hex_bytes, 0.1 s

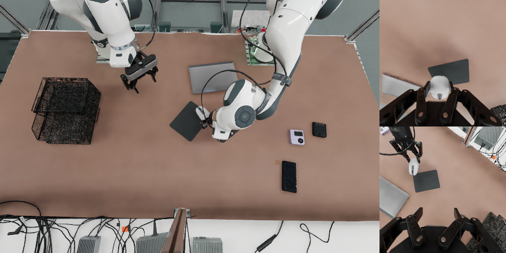R -189 639 397, 14 97 -20, -77 -2 -63, 88. L 96 796 308, -23 92 33, -81 1 -59, 57. Camera 931, 0 95 32, 100 0 0

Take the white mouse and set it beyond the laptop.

81F7AA8418108167D00057AA81A8177E98037C5CE9
